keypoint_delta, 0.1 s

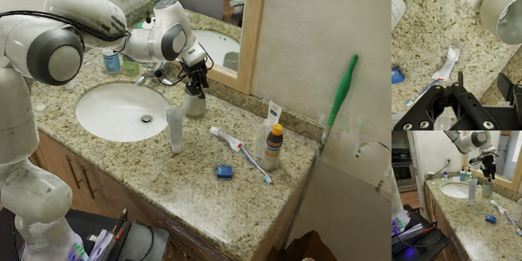R 28 776 967, 33 94 3, 27 -13 96, 53. Camera 952, 0 71 70, 100 0 0

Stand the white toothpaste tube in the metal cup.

R576555475413506494449522489
